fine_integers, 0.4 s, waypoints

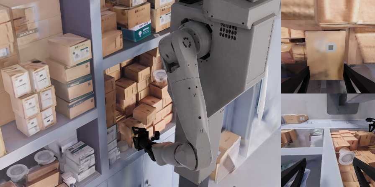R 238 -273 501, 0 4 -100, 3 100 4, 89. L 320 122 116, 97 -24 0, 0 0 -100, 61. Camera -806 1328 1284, 58 -65 -49, -75 -67 0
23841,-27284,50136,448,31396,668,8950,32038,12207,11637,-10788,13895,-13874,6080

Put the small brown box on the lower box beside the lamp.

23842,-27286,50138,448,31395,666,8934,31505,12048,10103,-10887,13980,-13829,5716
